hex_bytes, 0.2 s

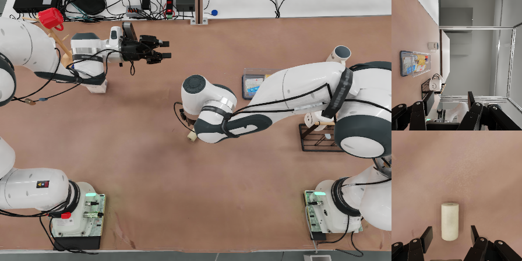R -12 956 377, 2 100 0, 84 -1 -55, 66. L -119 733 615, 100 0 2, 0 -100 0, 61. Camera 1038, -2 93 36, 100 2 0

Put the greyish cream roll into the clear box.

7F67FA88A8057F9827418800800800800800800524
